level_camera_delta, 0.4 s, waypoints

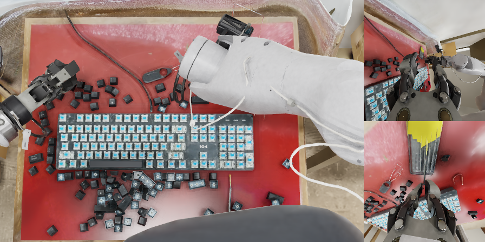R 83 954 310, 12 97 23, 88 0 -47, 5. L -215 827 292, 68 20 70, 40 -91 -13, 35. Camera 1005, 0 97 22, 100 0 0

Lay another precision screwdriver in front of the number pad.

R534491332503461498495 L500500500500500500501
